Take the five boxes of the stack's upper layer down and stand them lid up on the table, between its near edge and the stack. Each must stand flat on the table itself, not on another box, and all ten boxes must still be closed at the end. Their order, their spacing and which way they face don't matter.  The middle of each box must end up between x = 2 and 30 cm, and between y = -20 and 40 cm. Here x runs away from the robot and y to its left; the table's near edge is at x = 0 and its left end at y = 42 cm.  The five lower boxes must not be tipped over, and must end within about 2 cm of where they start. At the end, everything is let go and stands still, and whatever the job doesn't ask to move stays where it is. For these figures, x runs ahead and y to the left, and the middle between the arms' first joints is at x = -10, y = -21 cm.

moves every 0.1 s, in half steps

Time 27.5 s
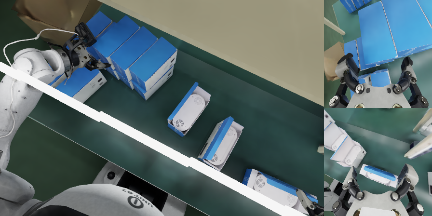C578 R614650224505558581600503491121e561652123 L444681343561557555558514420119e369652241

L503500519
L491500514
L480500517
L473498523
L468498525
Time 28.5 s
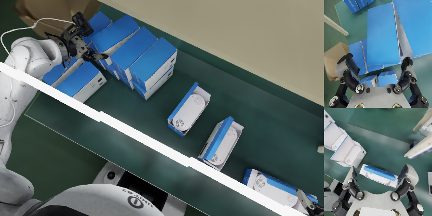C578 R614650224505558581600503491121e561652123 L441680352561557555559514421119e371651248

L546482519502500499492
L555488519502504499492
L552498523500508500487
L546498524499512498491
L529498517499508498494
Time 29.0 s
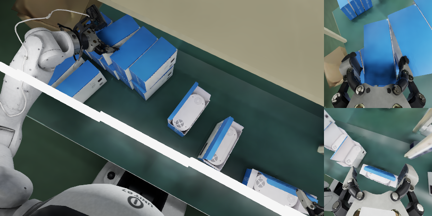C578 R614650224505558581600503491121e561652123 L452678356564557552555514417105e377652256

L518498513500504500500
L519502511500504500500
L513502507500504500460
L506500504499502498460
L501500502500500500460
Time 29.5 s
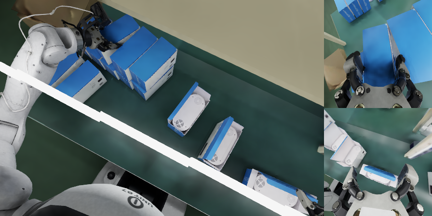C578 R614650224505558581600503491121e561652123 L455678358565557550552514416090e379652259

L500502500500500500460
L500500500500500500460
L500500500500500500460
L500498500
L499494498
L495476496
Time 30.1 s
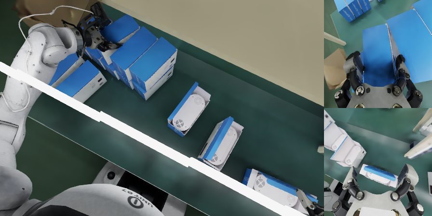C578 R614650224505558581600503491121e561652123 L455678357565557550552514416090e379651259

L493458495
L493462499
L497478504
L499492503
L501492502
L501492502
L501492502
L501492502
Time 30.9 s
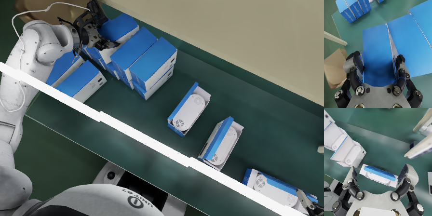C578 R614650224505558581600503491121e561652123 L454673357565557550552514416090e378650259

L499494503
L498496501
hold
hold
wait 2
L484496486500496500490
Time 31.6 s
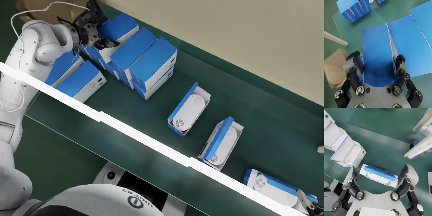C578 R614650224505558581600503491121e561652123 L454672357565557550553514416090e377650258

L466490473
L450492460500494500490
L446494456500492500490
L448498450501492502490
L448500450499492503490
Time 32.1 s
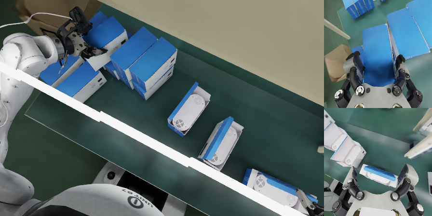C578 R614650224505558581600503491121e561652123 L442670347562556555558514420090e369649245

L448504448498494501490
L448508448500494500490
L452508446500492500490
L452508446498492501490
L455508442498492501490
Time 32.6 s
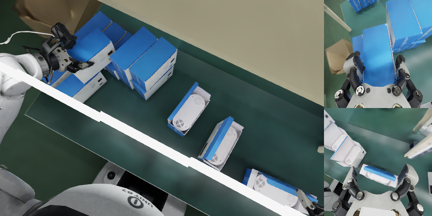C578 R614650224505558581600503491121e561652123 L430670334559556558563514423090e365650228

L456508441498492501490
L469508435
L477506433
L499508433
L515508434e524506429
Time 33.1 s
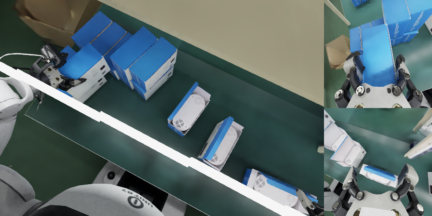C578 R614650224505558581600503491121e561652123 L426672318557557560565514425090e367650210

L531512434e529508433
L536516439
L537534445
L532548452499504498490
L522560460497508499490
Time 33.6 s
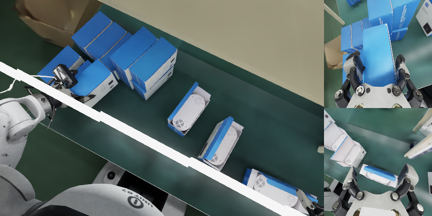C578 R614650224505558581600503491121e561652123 L433678306557556560563516424090e373651196

L516566465497510499490
L509574473497508499490
L507576474495508498490
L506574477495508498490
L505572479497508499490
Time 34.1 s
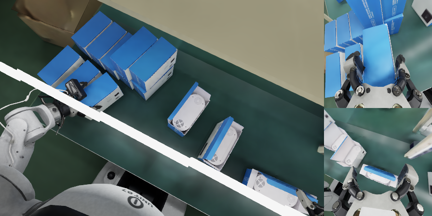C578 R614650224505558581600503491121e561652123 L435695301562556555557516419090e376651192

L505562484497506499490e487490505
L503550489e482490509
L501536493
L502528495
L503514496497500499521
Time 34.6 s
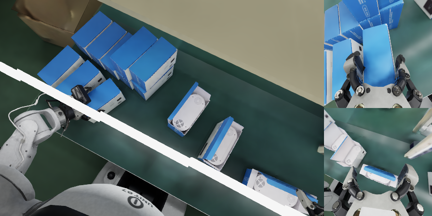C578 R614650224505558581600503491121e561652123 L435704299563556553556514418090e374650193

L503506496497500499521
L501504497500500500518
L501506497
L500506496
L500508496
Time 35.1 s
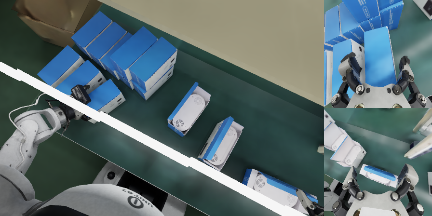C578 R614650224505558581600503491121e561652123 L435703299564556553556514418109e374650194

L500506496
L503482501
L505456506
L518444527501500502511
L529450544501500502511e491518548
L538454552503498501507e494526559
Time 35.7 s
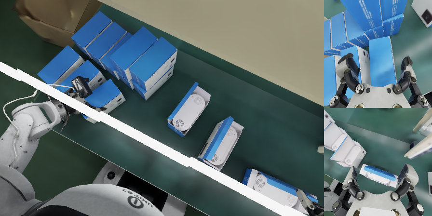C578 R614650224505558581600503491121e561652123 L439695305562558553557513419118e373652199

L542464551
L543468550
L540468551
L538470552502498499500
L537470551
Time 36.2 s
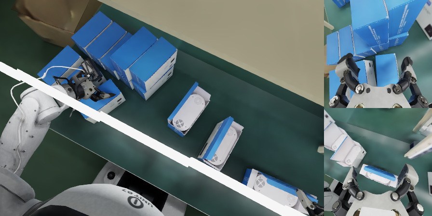C578 R614650224505558581600503491121e561652123 L448688317561558554558514420119e375659214

L524480530
L524476530
L531472538498498501500
L531456538
L525454527
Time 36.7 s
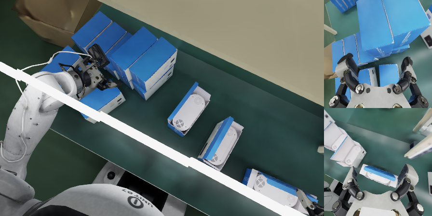C578 R614650224505558581600503491121e561652123 L455681324561558554559513420119e378662226

L512472514
L505488506
hold
hold
L510504511
L519508519
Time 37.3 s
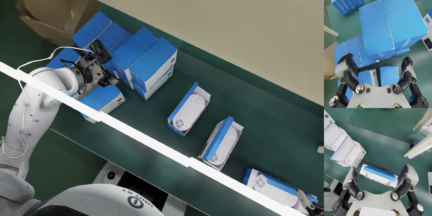C578 R614650224505558581600503491121e561652123 L457679327561558554559513420119e379662230

L523510527
L524512528
L522508525
L518506522
L505502518
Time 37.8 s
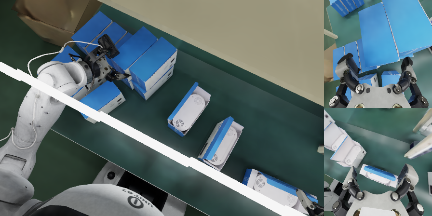C578 R614650224505558581600503491121e561652123 L462681332561558554559514420119e383664236

L493500513
L480498515
L471498522
L468500525
L473500525
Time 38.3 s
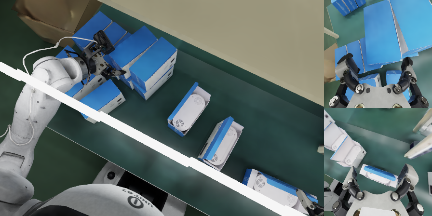C578 R614650224505558581600503491121e561652123 L458681336561558554558513420119e382663238

L490496523
L504492521
L523484518
L536480517501496502500
L549484522502500499492
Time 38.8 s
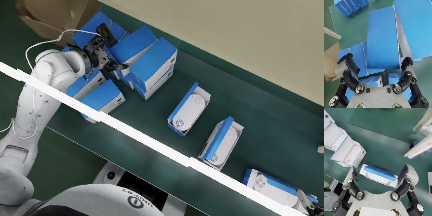C578 R614650224505558581600503491121e561652123 L461679341560558555559514421118e385663244

L558490524501504497492
L554496526500510500487
L547498525500512500491
L530498518500508500494
L521498514500504500500
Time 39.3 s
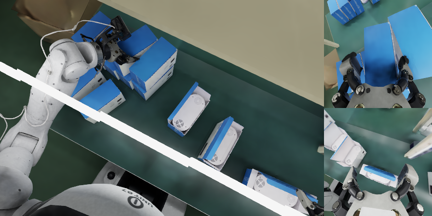C578 R614650224505558581600503491121e561652123 L472678346563558551554514417105e391662252

L522498511500506500500
L513500507500504500460
L505500504500500500460
L501500502500500500460
L501502502500500500460
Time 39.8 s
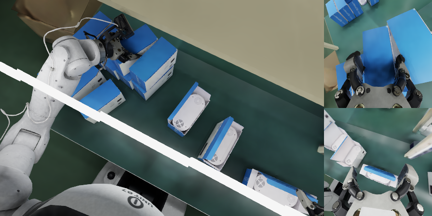C578 R614650224505558581600503491121e561652123 L474678347565558550552514416089e393662255

L500502500500500500460
L500502500500500500460
L498498501
L498494501
L494476496
L492458493
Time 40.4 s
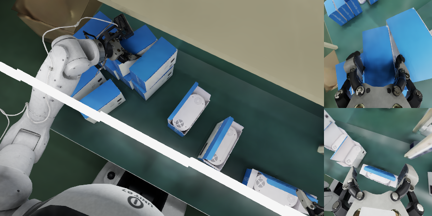C578 R614650224505558581600503491121e561652123 L473677346564560548552513415089e392662255

L495462498
L497476504
L499488503
L499490503
L499488503
L499488503
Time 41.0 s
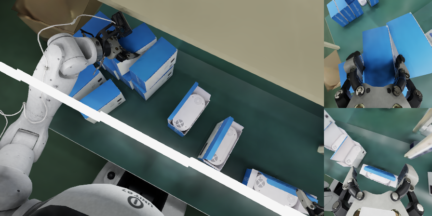C578 R614650224505558581600503491121e561652123 L473674346564559549552514416089e392661255

L499492503
L501496502
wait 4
L483494489
L463490476
L444492466500504500490
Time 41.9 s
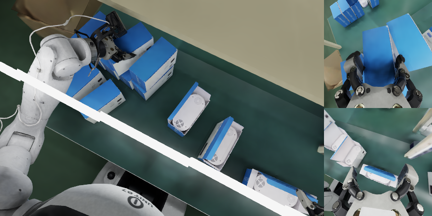C578 R614650224505558581600503491121e561652123 L468671343565558549552513415089e388661252

L438496458
L440498461499504503490
L442500458
L440504457501504502490
L442506458501506502490
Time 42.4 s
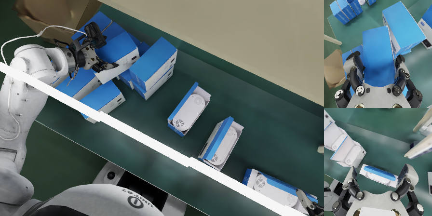C578 R614650224505558581600503491121e561652123 L454669333567557546548514413089e377659241

L446508451498508501490
L448506446498510501490
L451508449499508503490
L467508440499512503490
L483508428498516501490e464470447
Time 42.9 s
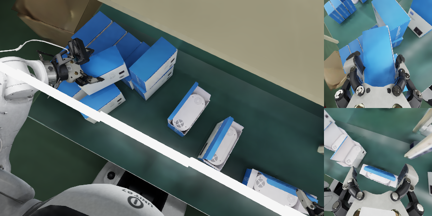C578 R614650224505558581600503491121e561652123 L444670319572557540539514409089e370655228

L489508434497516499490e462464452
L499512433498518501490
L514510430499518503490
L522508433498516501490e476470470
L524506434498518501490e471462474
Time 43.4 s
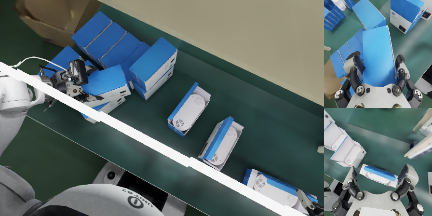C578 R614650224505558581600503491121e561652123 L447670303577557528524514404089e364649219

L523512427499520503490
L523510432498518501490
L526508433497516499490e478466480
L529508429497518499490e471456483
L525512426496518502490
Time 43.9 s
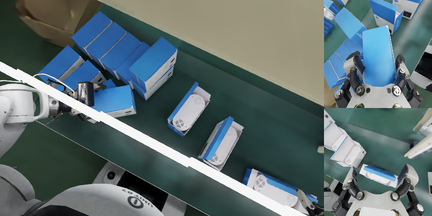C578 R614650224505558581600503491121e561652123 L453671287580558516509515402089e359642214

L524516429496518502490
L526518428497520499490e485472488
L525516431497518499490e479462495
L517530433496518502490
L513540437498518501490
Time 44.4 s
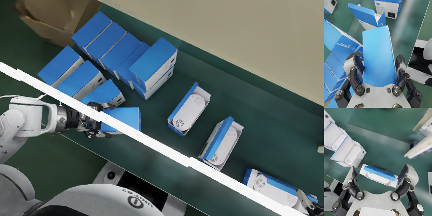C578 R614650224505558581600503491121e561652123 L458676272581558503493516402089e357637211

L510548441496516500490e493484490
L507550443495516498490e483472502
L498556440496518500490
L497556441494518501490
L498554445494516501490e482474523
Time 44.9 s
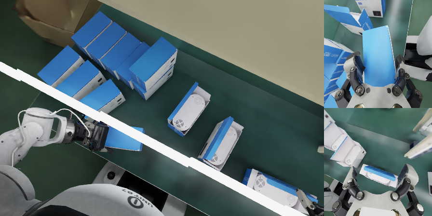C578 R614650224505558581600503491121e561652123 L459688259581558491478516404089e356635210

L499554446496516500490e475462540
L497560445496516502490
L497560450495514503490
L498550470496508502490e489482548
L497542486e489480553
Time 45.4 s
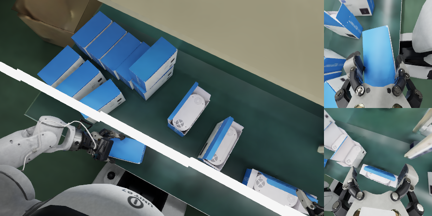C578 R614650224505558581600503491121e561652123 L459700250580558482468515406089e352630219

L495534489
L495526491
L498514496498500501522e499496516
L498508496498500501521e497494515
L498506496498500501519
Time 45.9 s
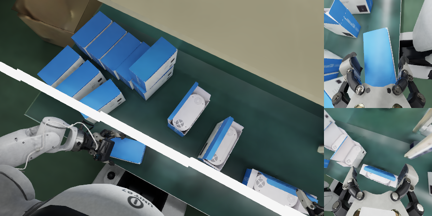C578 R614650224505558581600503491121e561652123 L459703250580558481467515407106e351628224

L495506496498500501505
L495508496
L494508496
L496506497
L497504499
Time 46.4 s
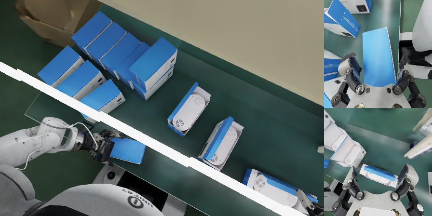C578 R614650224505558581600503491121e561652123 L459704249580558481467514407109e351628224

L500476504498498501500
L504450512498494501500
L514440536502486499510
L519448555503476501510e498492501
L523454562503474501507e500500509
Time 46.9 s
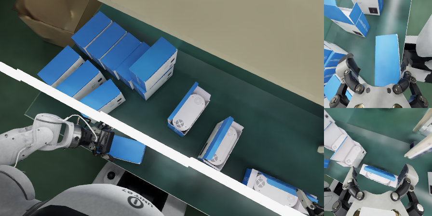C578 R614650224505558581600503491121e561652123 L461694257581559491480513403118e351627223

L521460559503478501500
L523462562502476499500
L524462564502474499500
L526460563504476498500
L525460561504476498500
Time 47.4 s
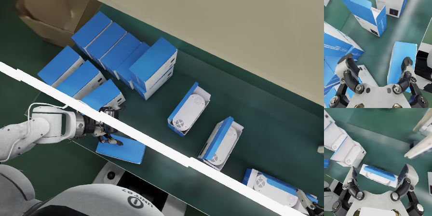C578 R614650224505558581600503491121e561652123 L467685273580560510503513401119e353631226

L527462561502476499500
L526462559502476499500
L527462561502476499500
L527462561502476499500
L528462560502478499500e531544538
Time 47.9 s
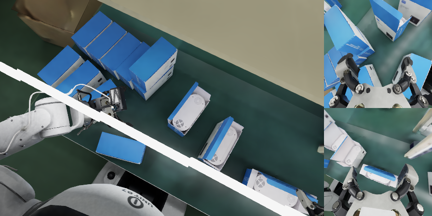C578 R614650224505558581600503491121e561652123 L472678288574561528525513404119e357638234

L528462560501478497500e536546540
L530466563503480496500
L531472565504480498500
L533480564501482497500
L536484565501484497500
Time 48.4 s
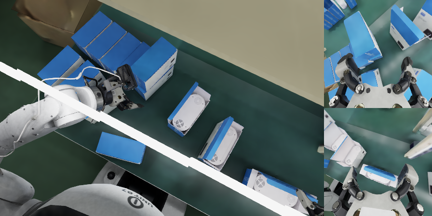C578 R614650224505558581600503491121e561652123 L479672304568560541543513411119e367648245

L533488569501482497500
L533488564503484496500
L522492538501490497500
L518494531501492497500
L518496536502490499500
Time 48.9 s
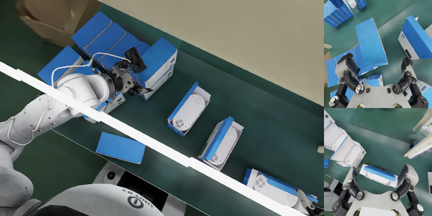C578 R614650224505558581600503491121e561652123 L485671316564559550553514416119e377654253

L518496536502490499500
L515496526499494498500
L513496520499496498500
L510496520500496500500
L508498516500496500500
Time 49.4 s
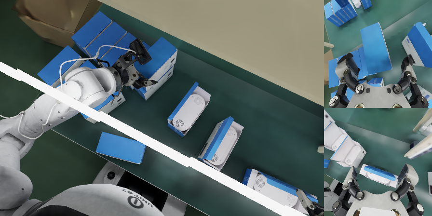C578 R614650224505558581600503491121e561652123 L488670322561559553557514419119e383656256

L509498513
L508498512501496497500
L506498512
L508498512500496500500
L506498508
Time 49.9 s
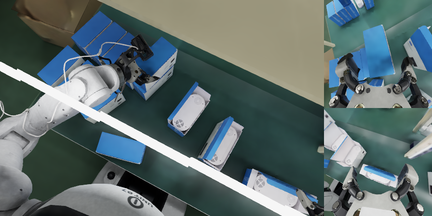C578 R614650224505558581600503491121e561652123 L489670325559558556560514421119e386657258

L505498502
hold
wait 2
L515508512
L529518526500496500500
L530528532
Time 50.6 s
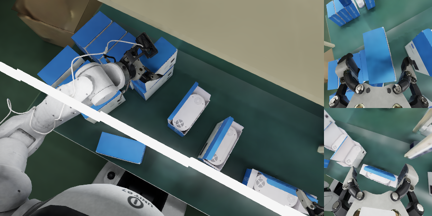C578 R614650224505558581600503491121e561652123 L493673329558558557561514422119e390658259

L526528529
L515522521
L512518514
L512518510
L507512505500500500460
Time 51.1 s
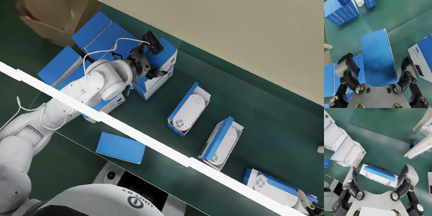C578 R614650224505558581600503491121e561652123 L496678333558558557562514423113e394659261

L503504501500500500460
L501498502502500499460
L502500499499500498460
L502500499499500498460
L502500499500500500460
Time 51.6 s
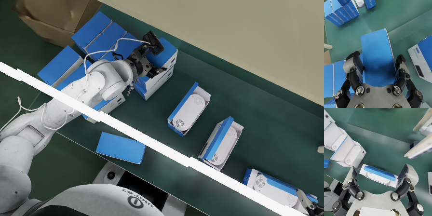C578 R614650224505558581600503491121e561652123 L496678333558558557562514423090e394659261

L501496497
L499494498
L495476496
L494456492
L495460498
L498476505
